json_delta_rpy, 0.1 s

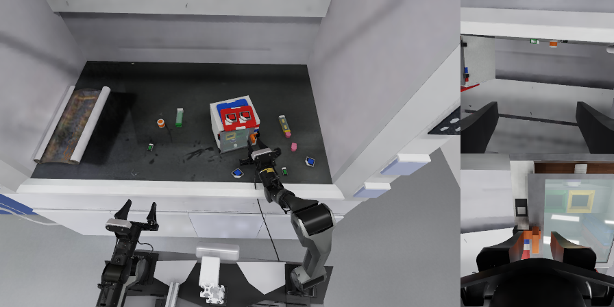R 466 -107 100, 94 34 -1, -34 94 0, 35. L 187 282 90, 99 -8 -7, 7 100 -7, 86. Camera -86 -37 940, 51 2 -86, 6 -100 1

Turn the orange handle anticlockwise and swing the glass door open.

{"right": {"position": {"x": 0.9, "y": 0.6, "z": -0.2}, "grip": 0.40}}
